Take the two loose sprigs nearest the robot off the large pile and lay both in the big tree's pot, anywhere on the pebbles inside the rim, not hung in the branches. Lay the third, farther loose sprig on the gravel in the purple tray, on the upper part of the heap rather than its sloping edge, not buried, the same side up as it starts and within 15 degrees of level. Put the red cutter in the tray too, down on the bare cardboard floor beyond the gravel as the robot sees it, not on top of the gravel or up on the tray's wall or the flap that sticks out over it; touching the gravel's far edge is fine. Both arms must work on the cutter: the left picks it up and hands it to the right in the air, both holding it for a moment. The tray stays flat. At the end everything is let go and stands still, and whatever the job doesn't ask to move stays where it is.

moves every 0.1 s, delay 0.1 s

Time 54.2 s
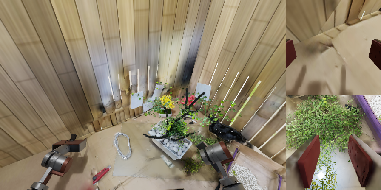C541 R606704347552576538548510413031e600659245 L394707376499568573600500502085e391659238 E500541

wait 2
R504500503500502500500e498499505
R517501511500507500500e497498513
R532502520501513501500e495497524
R544503526502517502500e494494533
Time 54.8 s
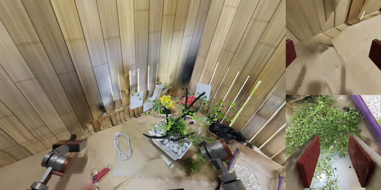C541 R611704349555577534541510410031e599659249 L394707376499568573600500502085e391659238 E500541

R550504528502521503500e493491541
R551507526501524504500e491487548
R545511523500524507500e491482552
R534513521500524510500e491478554
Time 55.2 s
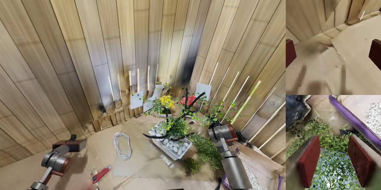C541 R633708360559579516509513401031e596654267 L394707376499568573600500502085e391659238 E500541

R520516519499522512500e492474554
R503517518499519513500e492471551
R487516518499517514500e493470546
R475513519498513514500e495469542
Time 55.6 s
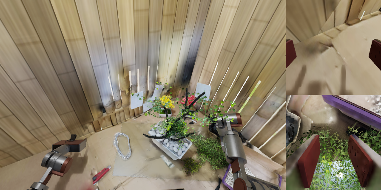C541 R639716367545589497474510404031e592643289 L394707376499568573600500502085e391659238 E500541

R468509518499509514500e495471535
R466505516499507512500e496475527
R471502513499505509500e498481520
R482499509500502505500e498489511
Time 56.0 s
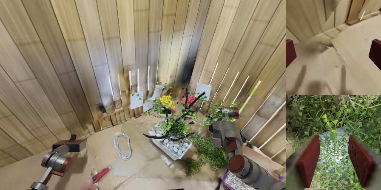C541 R626720374527596490460501409031e591632303 L394707376499568573600500502085e391659238 E500541

R493499504e498496503
hold
hold
hold
